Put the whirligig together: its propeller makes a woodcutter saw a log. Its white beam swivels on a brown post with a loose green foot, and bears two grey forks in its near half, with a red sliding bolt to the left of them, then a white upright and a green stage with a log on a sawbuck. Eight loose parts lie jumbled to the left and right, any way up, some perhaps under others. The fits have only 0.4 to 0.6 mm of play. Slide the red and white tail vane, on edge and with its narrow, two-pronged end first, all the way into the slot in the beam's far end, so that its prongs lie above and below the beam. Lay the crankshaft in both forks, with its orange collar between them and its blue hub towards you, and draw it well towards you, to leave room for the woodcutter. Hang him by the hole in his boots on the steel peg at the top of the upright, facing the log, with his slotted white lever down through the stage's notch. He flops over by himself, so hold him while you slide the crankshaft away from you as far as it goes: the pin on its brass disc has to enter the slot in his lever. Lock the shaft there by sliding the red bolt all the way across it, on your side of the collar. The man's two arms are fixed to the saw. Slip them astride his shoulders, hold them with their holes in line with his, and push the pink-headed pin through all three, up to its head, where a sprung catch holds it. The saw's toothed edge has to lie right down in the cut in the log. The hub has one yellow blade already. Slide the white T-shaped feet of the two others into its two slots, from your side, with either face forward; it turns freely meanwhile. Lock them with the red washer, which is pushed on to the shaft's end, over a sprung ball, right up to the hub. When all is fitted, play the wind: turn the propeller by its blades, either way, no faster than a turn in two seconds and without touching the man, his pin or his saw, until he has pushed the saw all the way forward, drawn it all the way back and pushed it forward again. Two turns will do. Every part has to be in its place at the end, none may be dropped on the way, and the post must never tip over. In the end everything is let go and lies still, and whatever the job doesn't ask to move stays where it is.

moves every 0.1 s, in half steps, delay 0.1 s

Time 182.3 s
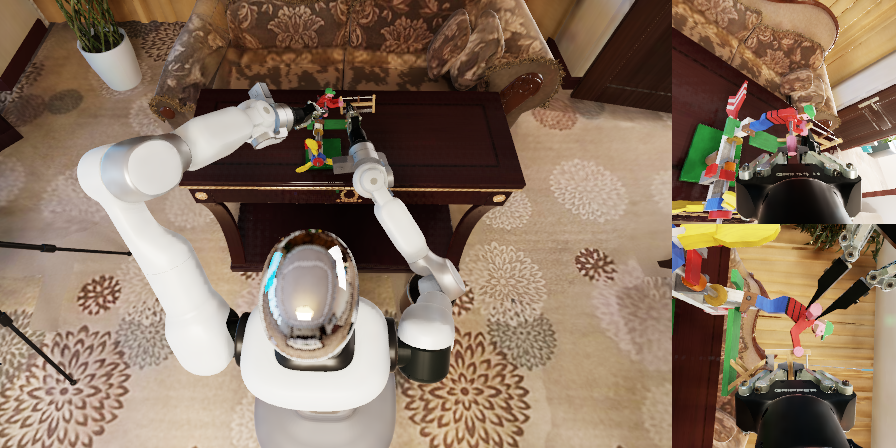C561 R511707473483501598493400500008e575754340 L495703457554553565570428501014e420619337

L501500512
L501500512
L500500507
hold
hold
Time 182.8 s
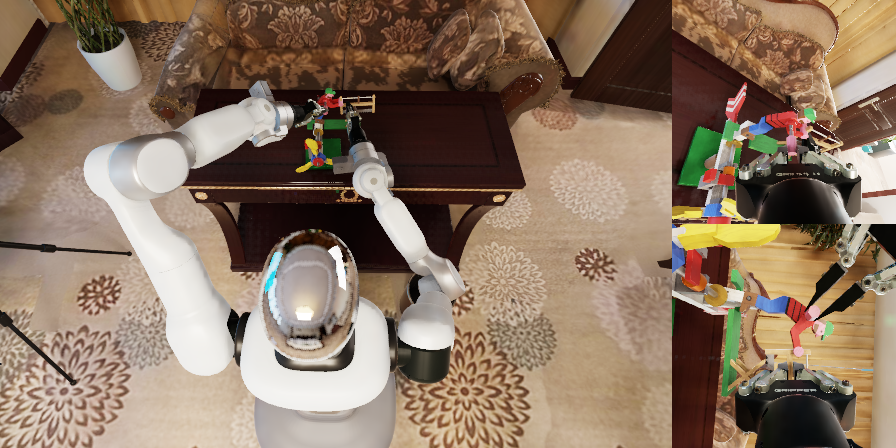C561 R511707473483501598493400500008e575754340 L495703459554553565570428501014e422619338

hold
L500500507
L500500510
L501500512
L501500512
L501500512
L500500510
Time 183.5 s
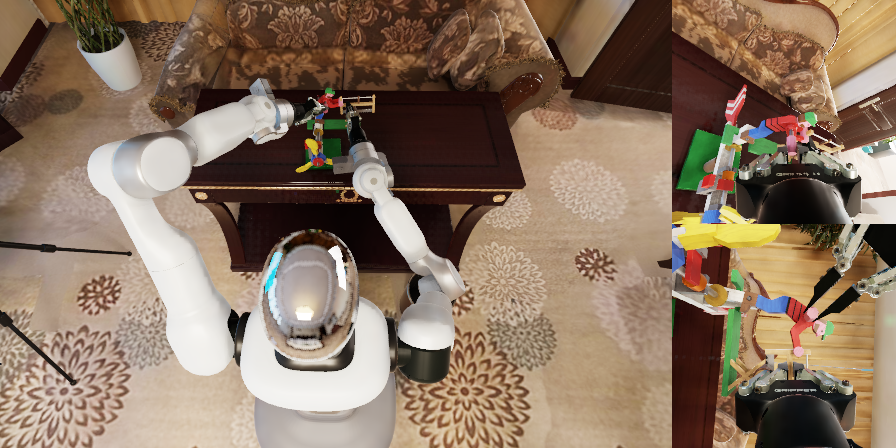C561 R511707473483501598493400500008e575754340 L495703461554553565570428501014e422619339

L500500510
L501500512
L501500512
L501500512
L500500507
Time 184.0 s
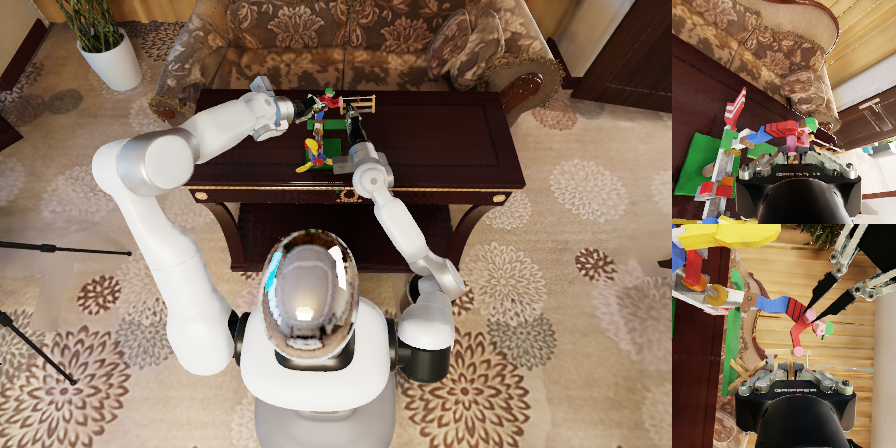C561 R511707473483501598493400500008e575754340 L495703464554553565570428501014e423620341

hold
hold
hold
R500498500500500500514 L499500503500500500514
R500498500500500500512 L499500503500500500512
R500500500500500500509 L500500500500500500510
